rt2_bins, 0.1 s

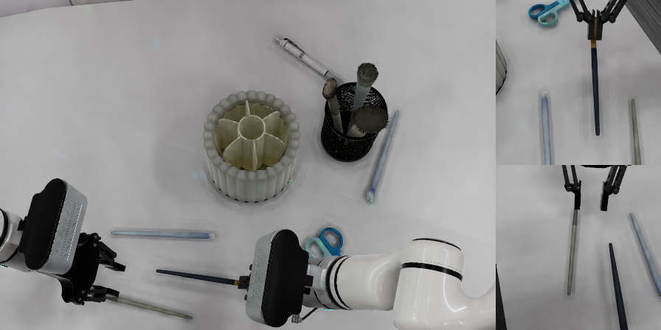R 259 26 57, 21 49 -85, 95 -30 6, 5. L 292 202 53, -17 -49 -85, -95 32 0, 23. Camera 96 49 1029, 32 -5 -95, -14 -99 0

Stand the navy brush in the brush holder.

0 132 128 134 125 129 136 255 127 130 126 127 127 124 160
